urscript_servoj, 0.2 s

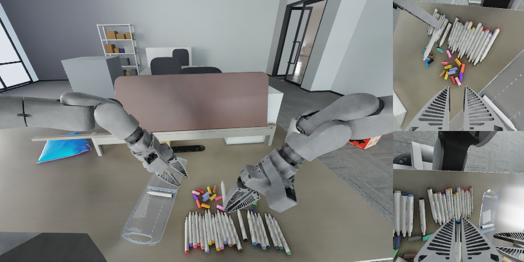R joints 42 -72 -149 -132 -24 30 28, 75 -67 110, 2 54 -84, 1 84 54, 10. L joints -19 74 119 -124 2 -13 -46, 183 93 116, 14 -48 -87, -48 73 -48, 32. Base. Camera -240 25 568, 87 2 -50, 1 -100 -1
servoj([0.7342, -1.2643, -2.5984, -2.3016, -0.4247, 0.5152, 0.4910]) # right
rq_move(233) # right
servoj([-0.3304, 1.2984, 2.0844, -2.1669, 0.0417, -0.2255, -0.8071]) # left
rq_move(187) # left
set_base([0.000, 0.000, 0.0000])

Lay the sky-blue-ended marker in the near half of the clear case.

servoj([0.5969, -1.2002, -2.5160, -2.1734, -0.4863, 0.5483, 0.2078]) # right
rq_move(241) # right
servoj([-0.2802, 1.2650, 2.0551, -2.0363, 0.1812, -0.5314, -0.6144]) # left
rq_move(183) # left
set_base([0.000, 0.000, 0.0001])
